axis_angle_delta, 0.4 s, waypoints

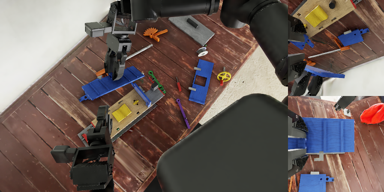R 461 -80 255, -20 64 -74, 93 -11 -35, 22. L 362 45 272, 49 -55 -68, 53 -43 73, 24. Camera 180 48 953, 18 -20 -96, -75 -66 0

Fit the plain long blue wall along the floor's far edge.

right position: 0.1 4.4 -0.1; rotation: 0.29 0.91 -0.30 4.9; gripper: 0.0
left position: -0.5 -1.1 0.4; rotation: 0.26 -0.82 -0.51 6.3; gripper: 2.4
